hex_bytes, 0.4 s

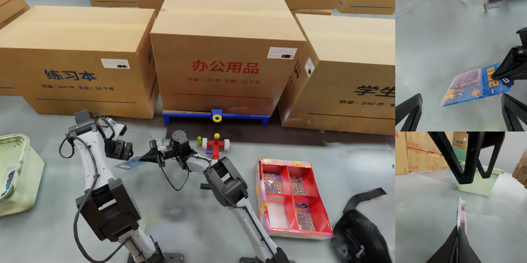R -228 730 424, -95 0 -30, -30 -20 93, 2. L -302 667 419, 10 93 36, 98 -3 -19, 93. Camera 863, 1 79 62, 100 -1 0

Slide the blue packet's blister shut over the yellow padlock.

8028007FE8027FB5C3FFF89B82481D85D82574C0A5
